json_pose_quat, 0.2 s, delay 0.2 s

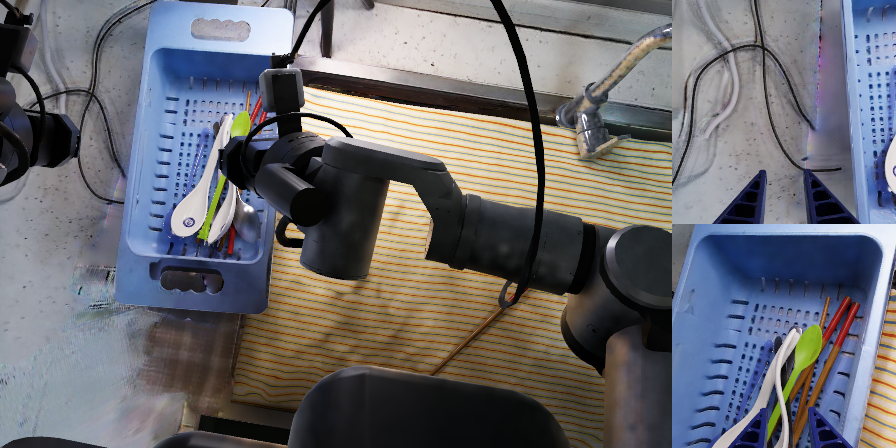R 410 177 90, 43 48 -76, 33 -87 -36, 25. L 368 392 152, 37 1 -93, 1 -100 0, 24. Camera 133 29 1056, 20 3 -98, 16 -99 0
{"right": {"position": [0.410, 0.177, 0.090], "rotation": [0.227, -0.931, -0.116, -0.260], "gripper": 0.025}, "left": {"position": [0.368, 0.392, 0.152], "rotation": [0.002, -0.982, -0.004, -0.189], "gripper": 0.024}}

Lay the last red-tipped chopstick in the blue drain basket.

{"right": {"position": [0.345, 0.086, 0.098], "rotation": [0.124, -0.963, 0.014, -0.238], "gripper": 0.026}, "left": {"rotation": [0.002, -0.982, -0.005, -0.189]}}
